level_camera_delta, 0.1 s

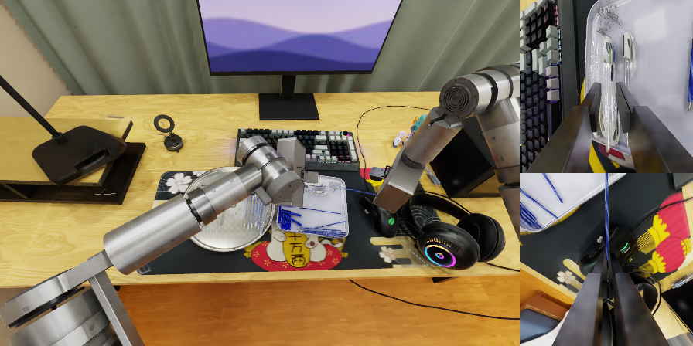R 303 490 279, 9 99 5, 58 -9 81, 1. L 126 537 353, 45 82 34, -9 42 -90, 15. Camera 567, 0 81 58, 100 0 0

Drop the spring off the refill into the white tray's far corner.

R500500500500500500499 L502498500500500500508
